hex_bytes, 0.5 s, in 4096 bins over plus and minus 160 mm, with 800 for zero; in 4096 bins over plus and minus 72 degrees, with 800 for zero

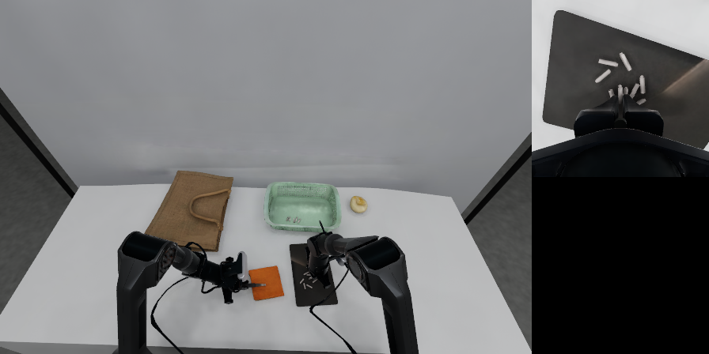R 152 959 408, 0 100 -1, -35 1 94, 4. L -90 947 373, 62 79 6, -6 -3 100, 12. Camera 989, -1 74 67, 100 2 0

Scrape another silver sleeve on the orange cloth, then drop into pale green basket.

DC69FB8227EA7BF58FFFF800800800800800800FFF
